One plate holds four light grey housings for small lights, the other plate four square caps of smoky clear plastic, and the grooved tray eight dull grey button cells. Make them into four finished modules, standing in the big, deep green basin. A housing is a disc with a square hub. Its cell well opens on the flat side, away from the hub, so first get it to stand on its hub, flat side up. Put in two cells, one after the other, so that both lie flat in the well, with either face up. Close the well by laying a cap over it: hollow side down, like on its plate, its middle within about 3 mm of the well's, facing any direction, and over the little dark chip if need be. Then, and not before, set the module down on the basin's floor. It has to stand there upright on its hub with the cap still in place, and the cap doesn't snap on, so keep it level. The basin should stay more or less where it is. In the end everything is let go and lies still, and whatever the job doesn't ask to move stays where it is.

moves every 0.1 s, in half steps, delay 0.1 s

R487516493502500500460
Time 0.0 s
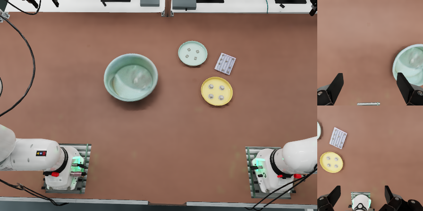C571 R657648392501598478600499500089e643595293 L379658417505600503600495500089e378597295

R475534486502498500460
R449568469504498500460
R424592450506498501461
R401614428510498501476
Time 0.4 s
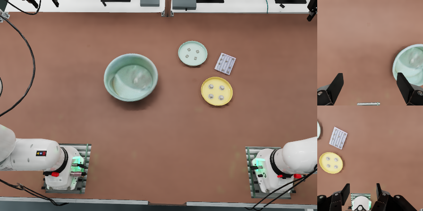C571 R654654393501598478600499501053e643595291 L379658417505600503600495500089e378597295

R388628413510498501486
R383634402512498501500
R383638398512500501500
R385640400514500503500
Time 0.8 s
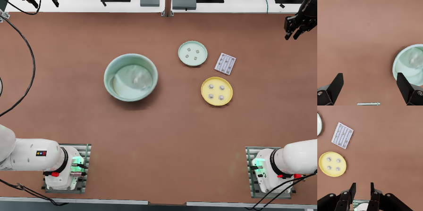C571 R639674385502598481600499504034e640591280 L379658417505600503600495500089e378597295

R387638402514500503500
R391638407514500503500
R390634409514500503500
R392634413514500503500
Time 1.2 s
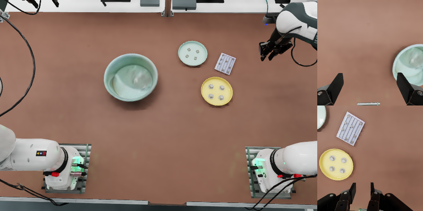C571 R622696373502599486600499506034e638590271 L379658417505600503600495500089e378597295

R392632415514500503500
R392630417514500503500
R393630419514500503500
R395628425512500503500
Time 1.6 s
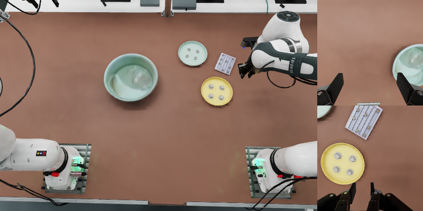C571 R605717362502600492600499508034e636590269 L379658417505600503600495500089e378597295

R396630432510500503500
R407616443506500505500
R418606454506500505500
R439580468
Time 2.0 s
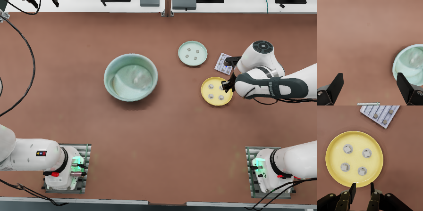C571 R591736351501600498600499509034e632591274 L379658417505600503600495500089e378597295

R454562477506500501500
R473536489
R484518494
R492504499
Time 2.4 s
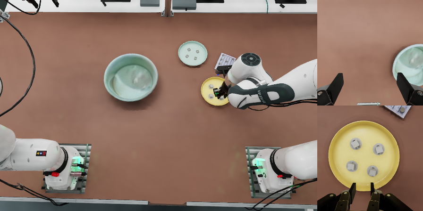C571 R584745347500600499600500509034e629593282 L379658417505600503600495500089e378597295

R496498502
R496498502
R496498500
R496498500
R496498500
R496498500
R496498500
R496498500
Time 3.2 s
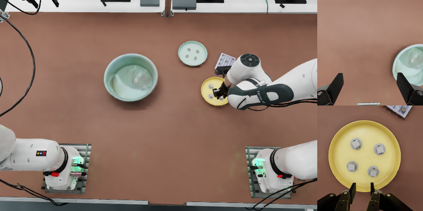C571 R584746348500600499600500509034e628593283 L379658417505600503600495500089e378597295

hold
hold
hold
hold
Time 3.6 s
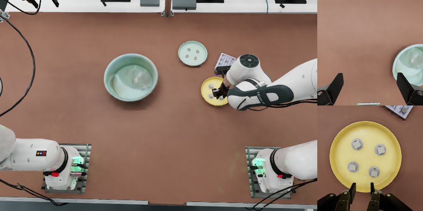C571 R583746348500600500600500509034e628593283 L379658417505600503600495500089e378597295

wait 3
R498500502490500499500
R493502505480502498500
R485506511466506499500
R474510520454508499500
R465518529444508500500
R460526536437508504500
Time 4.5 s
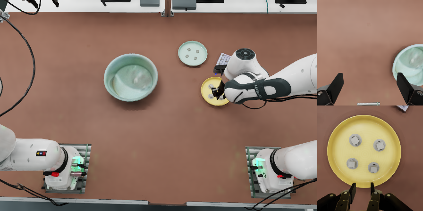C571 R583745346504599488600497506034e628595287 L379658417505600503600495500089e378597295

R458532538435510506500
R458534538433510507500
R458532534435510510500
R459526530437510510500
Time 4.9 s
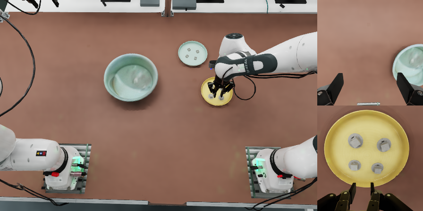C571 R580747349505592460600495501034e625602303 L379658417505600503600495500089e378597295

R461520526445508511500
R466514523450508513500
R470508519465506513500
R477502514477504514500
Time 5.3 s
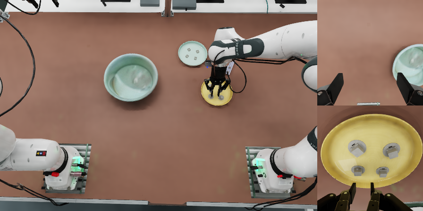C571 R577750352503580439600495498034e623614318 L379658417505600503600495500089e378597295

R481496510487502513500
R483490504491502513500
R486488503491500511500
R486488501491500511500
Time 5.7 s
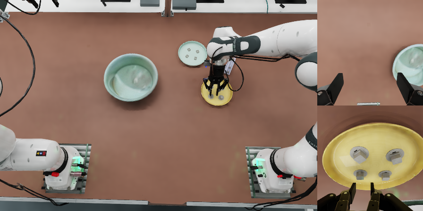C571 R576751353502577436600495497034e623618322 L379658417505600503600495500089e378597295

R486488501491500511500
R486490501491500511500
R486492501491500511500
R486492501491500511500
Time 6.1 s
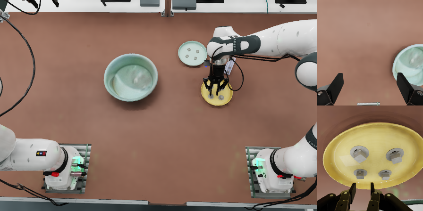C571 R576751353502577436600495497034e623618322 L379658417505600503600495500089e378597295

R486492501493500511500
R486492501493500511500
R486492501493500511500
R486492501493500511500
R486492501493500511500
R490494501493500509500
R496498504493502507500
R500502504496502504500
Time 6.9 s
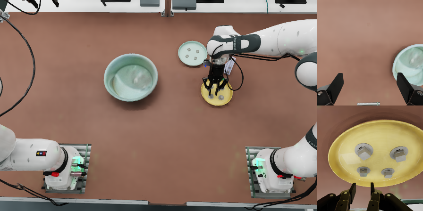C571 R574749353499575434600499497034e623618322 L379658417505600503600495500089e378597295

R500504502
R500504502
hold
hold
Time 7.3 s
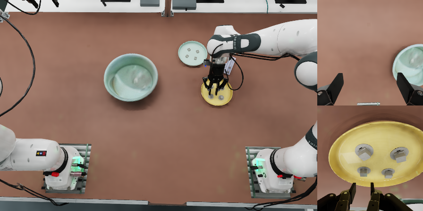C571 R574749353499575434600499497034e623619322 L379658417505600503600495500089e378597295

hold
R500514502
R500526502
R500532502
R500534502
R500532504
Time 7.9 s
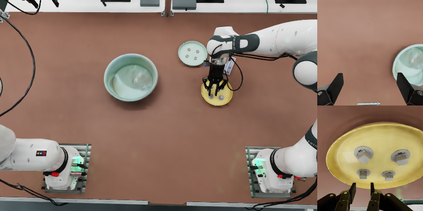C571 R575752353498574433600499497034e623620324 L379658417505600503600495500089e378597295

R499526506
R499520506
R499514508
R499510508
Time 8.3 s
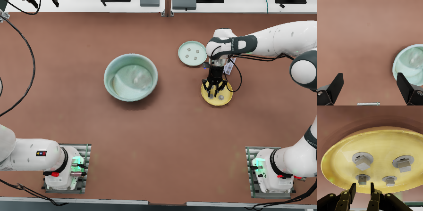C571 R575755352498573432600500496034e622622325 L379658417505600503600495500089e378597295

R499508508
R499508506
R499508506
R500506504
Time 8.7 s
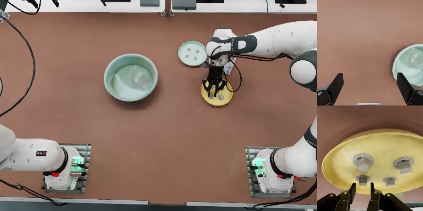C571 R574755353498573432600500496034e622623325 L379658417505600503600495500089e378597295

R500506502
R500506502
R500506502
R500506502
R500506502
R502504502
R502504500
hold
